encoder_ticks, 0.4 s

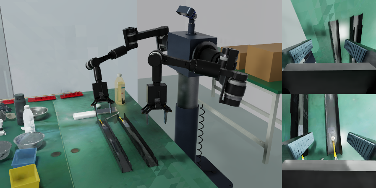R joints -11 83 -33 113 69 -67, 558 -62 75, -1 48 -88, 100 -7 -5, 83. L joints -12 23 -97 84 -100 70, 394 401 194, 0 1 -100, 98 -19 0, 83. Camera 938 1679 859, -32 -88 -34, -94 34 0
1923,2991,1674,3333,2834,1291,83,1915,2308,940,3006,910,2844,83

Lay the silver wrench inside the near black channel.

1935,2939,1563,3258,2858,1497,84,1915,2308,940,3006,910,2844,84
